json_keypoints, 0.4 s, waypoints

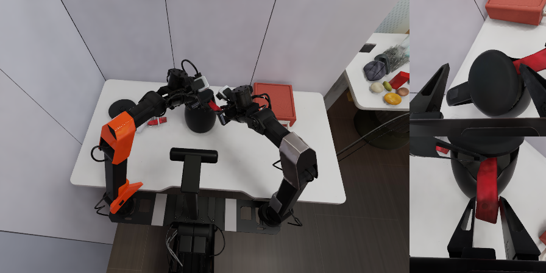R 339 -62 218, 54 53 -65, 70 -71 0, 29. L 403 6 254, 64 -59 -49, -77 -47 -43, 93. Camera -181 -24 961, 47 2 -88, 7 -100 2
{"right": {"points": [274.5, -126.4, 296.1, 322.2, -45.0, 218.2, 356.6, -79.5, 218.3]}, "left": {"points": [326.1, 76.6, 313.4, 359.6, -20.9, 230.1, 446.2, 32.5, 278.7]}}

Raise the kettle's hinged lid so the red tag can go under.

{"right": {"points": [272.8, -125.5, 296.0, 330.5, -54.0, 218.2, 344.6, -68.1, 218.2]}, "left": {"points": [300.7, 95.5, 341.2, 332.2, -4.0, 258.8, 420.7, 49.6, 307.2]}}
